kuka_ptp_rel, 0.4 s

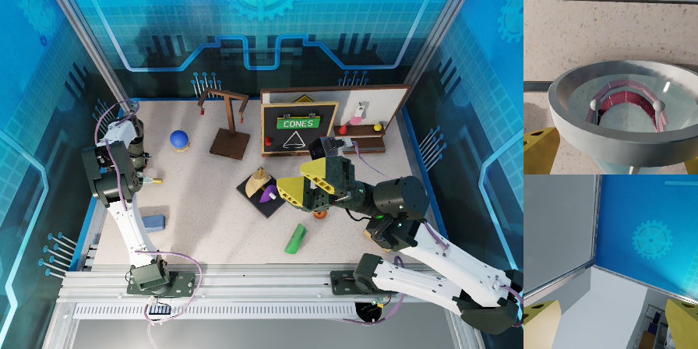R joints 54 44 53 22 -28 98, 85 -57 525, 5 89 46, 15 44 -88, 74. L joints 17 128 98 -71 -17 -83, 354 447 40, -26 24 -94, 96 12 -23, 84. Camera -158 -4 961, 50 0 -87, -1 -100 -1

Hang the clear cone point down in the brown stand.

R: GRIP(75.1)
L: PTP_REL {A1 -0.05, A2 0.06, A3 0.09, A4 -0.03, A5 0.00, A6 -0.05}
